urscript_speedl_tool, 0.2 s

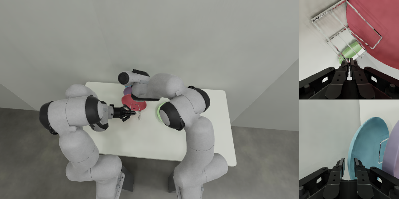R -124 994 768, 12 79 60, -14 61 -78, 20. L -144 1083 526, 87 45 19, 14 -61 78, 3. Camera 1181, -2 86 51, 100 2 0

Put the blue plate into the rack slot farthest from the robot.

speedl(in_tool([-0.003, 0.003, -0.006, -0.03, 0.00, 0.00]), a=5) # right
rq_move(195) # right
speedl(in_tool([0.000, 0.000, 0.000, 0.00, 0.00, 0.00]), a=5) # left
rq_move(246) # left
